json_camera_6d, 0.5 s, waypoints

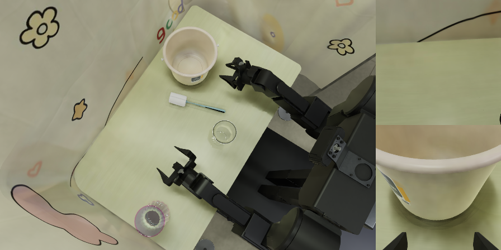R 150 -215 1080, -75 -32 58, 49 -86 16, 52. L -73 127 1002, -73 -52 44, 63 -77 14, 99. Camera 1167, 0 -19 -98
{"right": {"position": [0.150, -0.215, 1.080], "rotation": [-0.445, -0.403, -0.800, 0.490, -0.857, 0.160], "gripper": 0.052}, "left": {"position": [-0.073, 0.127, 1.002], "rotation": [-0.264, -0.375, -0.889, 0.626, -0.767, 0.138], "gripper": 0.099}}

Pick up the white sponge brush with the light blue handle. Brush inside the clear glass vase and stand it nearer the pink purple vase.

{"right": {"position": [0.166, -0.078, 1.112], "rotation": [-0.744, -0.302, -0.597, 0.223, -0.953, 0.204], "gripper": 0.050}, "left": {"position": [0.099, 0.126, 1.007], "rotation": [-0.029, -0.265, -0.964, 0.939, -0.337, 0.064], "gripper": 0.099}}
